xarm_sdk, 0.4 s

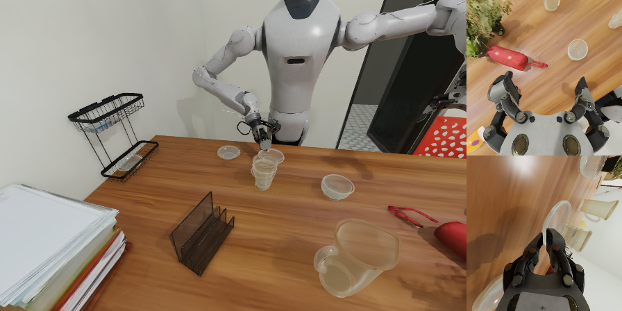R 287 -83 74, 60 48 -64, 49 41 77, 6. L 435 413 302, 52 -33 -79, -54 -84 0, 113. Camera 1023 -32 565, -78 -22 -58, -25 97 -4
right.set_servo_cartesian([287.3, -83.0, 74.5, 129.6, 0.4, 129.0])
right.set_gripper_position(45)
left.set_servo_cartesian([435.0, 413.4, 301.8, -179.8, -38.1, -32.8])
left.set_gripper_position(797)

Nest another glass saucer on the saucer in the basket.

right.set_servo_cartesian([302.7, -134.5, 77.0, 130.2, 0.2, 111.2])
right.set_gripper_position(0)
left.set_servo_cartesian([435.1, 413.4, 301.7, -179.8, -38.1, -32.8])
left.set_gripper_position(800)
